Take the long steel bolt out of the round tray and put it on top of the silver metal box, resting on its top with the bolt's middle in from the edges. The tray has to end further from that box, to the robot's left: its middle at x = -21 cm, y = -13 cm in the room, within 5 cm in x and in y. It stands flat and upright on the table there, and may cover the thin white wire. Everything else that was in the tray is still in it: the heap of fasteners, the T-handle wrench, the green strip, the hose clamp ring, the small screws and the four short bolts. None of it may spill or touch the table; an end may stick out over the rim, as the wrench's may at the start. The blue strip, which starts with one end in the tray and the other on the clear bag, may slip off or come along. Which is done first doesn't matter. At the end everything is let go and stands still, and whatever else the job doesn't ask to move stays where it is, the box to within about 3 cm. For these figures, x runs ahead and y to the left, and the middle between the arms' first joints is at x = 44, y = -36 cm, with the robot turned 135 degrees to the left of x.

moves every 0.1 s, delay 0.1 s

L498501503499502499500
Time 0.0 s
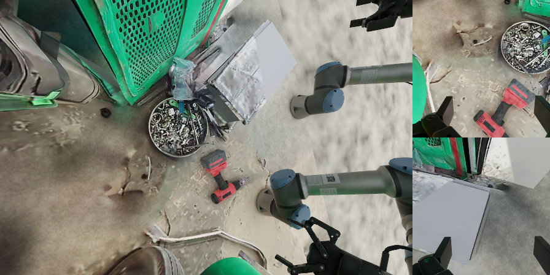C614 R663579353455587520544501590087 L583581190455587522543500590088

L491503510496507497500
L482507522492514495500
L472512537489520494500
L467518553486524493500
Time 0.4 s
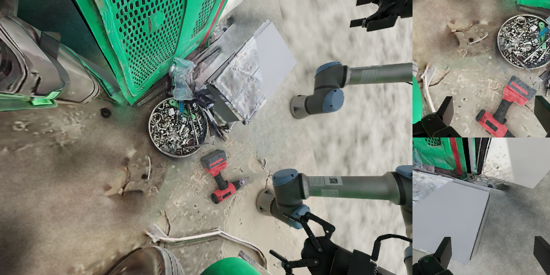C614 R663579353455587520544501590087 L578583197463590520555504583088

L465523567484526494500
L469528576483526495500
L477529578484524497500
L485526569487520499500
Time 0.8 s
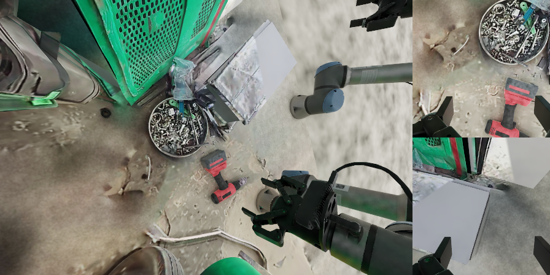C614 R663579353455587520544501590087 L567593223474596511579514559088

L492518548492513500500
L497509522496506500500
L499502506
hold
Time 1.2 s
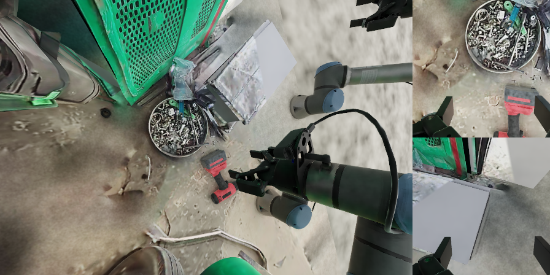C614 R663579353455587520544501590087 L565597234476597507585518549088

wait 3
L496503501
L485511504497501499500
L468524510494502498500
L453539516490503497500
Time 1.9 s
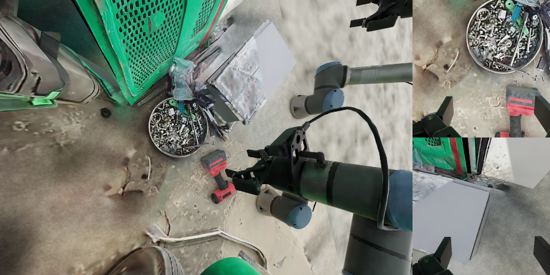C614 R663579353455587520544501590087 L562600235476597505586518548088

L443554521487503497500
L438568524485504497500
L438579527484505497500
L442588528484506496500
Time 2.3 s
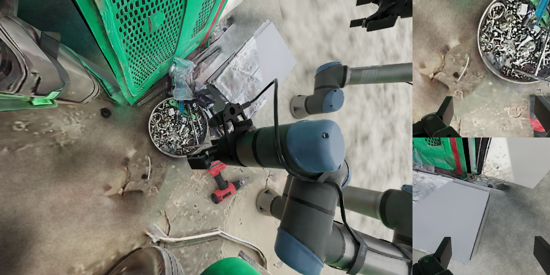C614 R663579353455587520544501590087 L541620243480597490589522541088

L450591529484506497500
L459589526485506497500
L469580522487505498500
L478564516490504498500
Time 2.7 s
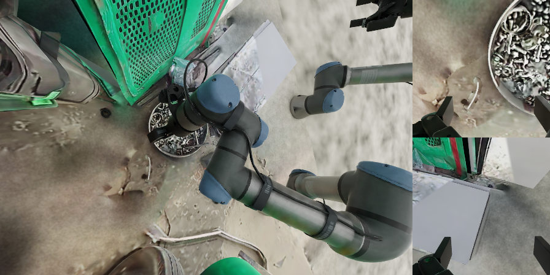C614 R663579353455587520544501590087 L523656254483594470592526528088

L487542510494503499500
L495519504
L499505501
hold
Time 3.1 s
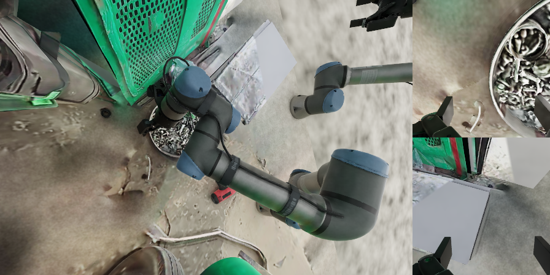C614 R663579353455587520544501590087 L519666256483592466593526524088

hold
hold
L499504499500500500460
L499508497500500500460
L499511496500500500460
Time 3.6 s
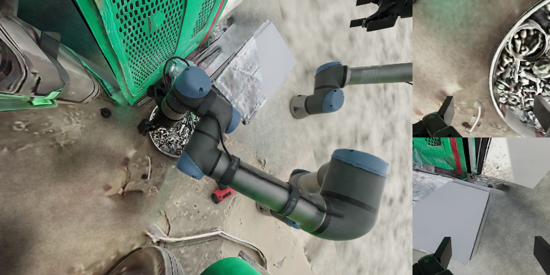C614 R663579353455587520544501590087 L519667256483592466593526524077

L499512495500500500460
L498510496500500500476
L498509496500499500484
L499508496
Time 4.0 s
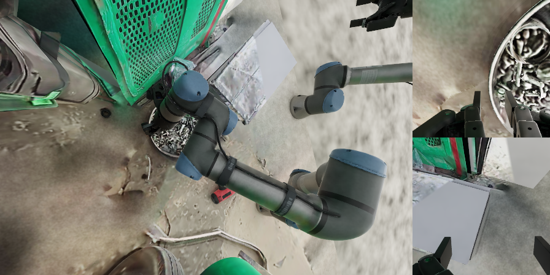C614 R663579353455587520544501590087 L519670255483592466593527524029

L499508496
L500506497
L499506498
L499506498
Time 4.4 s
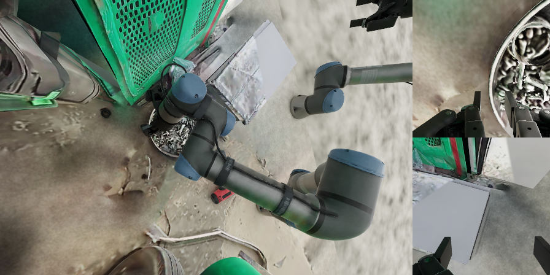C614 R663579353455587520544501590087 L519672254483592466593527525028

L498506497
L499505497
L499505497
L499505498
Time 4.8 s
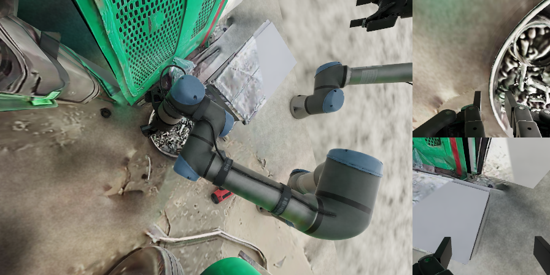C614 R663579353455587520544501590087 L518674253483592466593527525028

L499505498
L500504498
L500504498
L499504498
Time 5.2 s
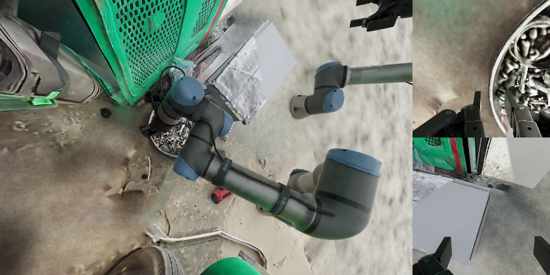C614 R663579353455587520544501590087 L518675253483592466593527525028

L499504498
L499504498
L499504498
L499504498
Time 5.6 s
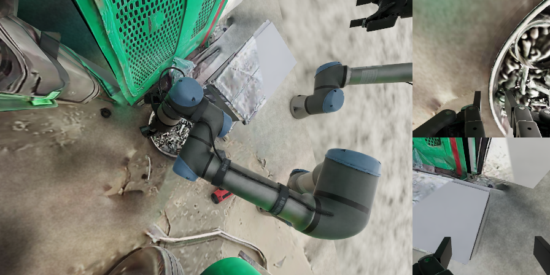C614 R663579353455587520544501590087 L518676253483592466593527525028

L499504498
L499504498
L499503498
L500502498
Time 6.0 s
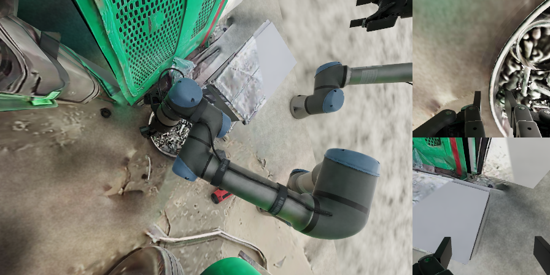C614 R663579353455587520544501590087 L518677252483592466593527525028

L500502499
hold
hold
hold
L499500499500500500472
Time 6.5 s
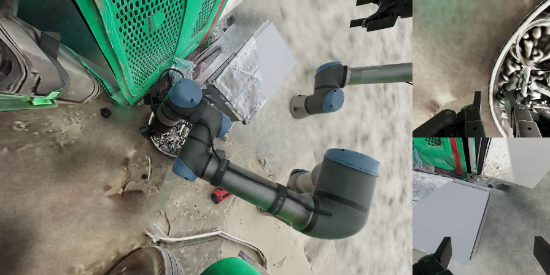C614 R663579353455587520544501590087 L518677252483592466593526525028

L499500499500500500472
L499500499500500500475
L500500500500500500491
L500500500500500500495
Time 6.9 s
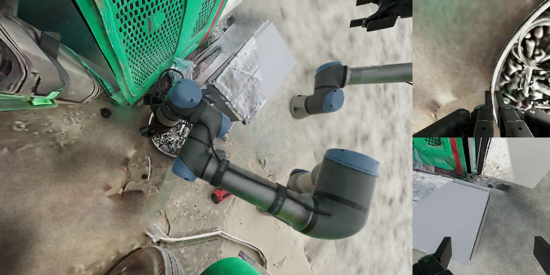C614 R663579353455587520544501590087 L518677252483592466593527525005

L500500500500500500495
L500500500500500500495
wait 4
L500498500
L500496500
L500496494500498500495
L500495488500495500495
L500495483500493500495
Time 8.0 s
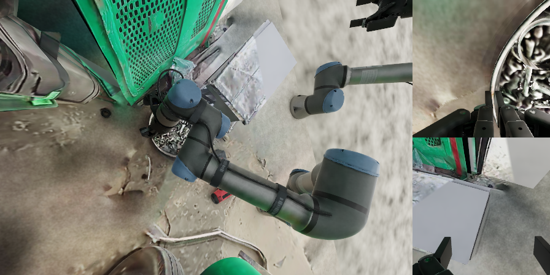C614 R663579353455587520544501590087 L518677250484592465593526527005

L499495483500492501495
L499495485500494501495
L499495485500494501495
L499496484500494500495
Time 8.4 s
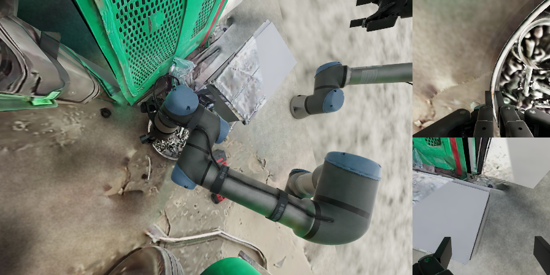C614 R663579353455587520544501590087 L518676245487592464590526534005

L499496483500492501495
L499496483500493501495
L499496485500494501495
L498496484500494501495
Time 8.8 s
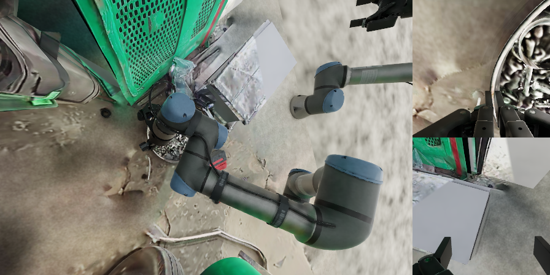C614 R663579353455587520544501590087 L518676239490592463587526542005

L499496484500494501495
L499496482500493501496
L499497482500493500496
L499497484500494500496
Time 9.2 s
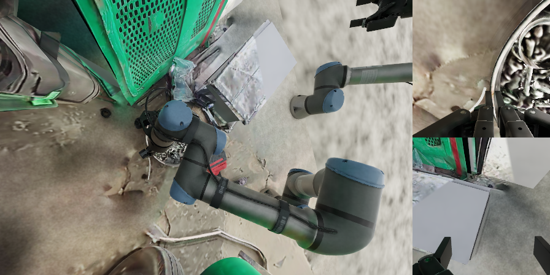C614 R663579353455587520544501590087 L518676233493592462583526549005

L499496485500495500496
L499496485500495501496
L499496483500494501496
L499497482500493501496
